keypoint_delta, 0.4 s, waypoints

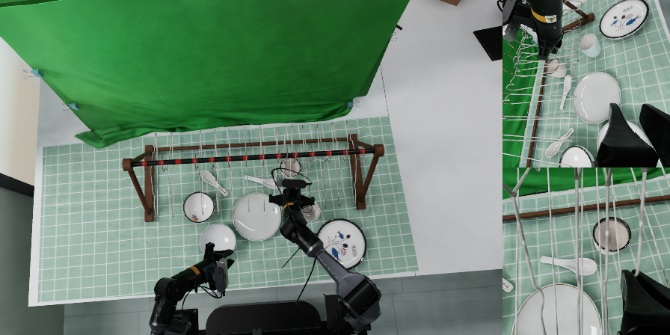R 132 1357 266, 4 77 63, 100 -1 -6, 2. L -67 1280 39, 66 63 40, 6 49 -87, 25. Camera 1524, 0 97 24, 100 0 0

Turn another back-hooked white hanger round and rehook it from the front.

R499506499506501499497501500 L500500500500502496499498504
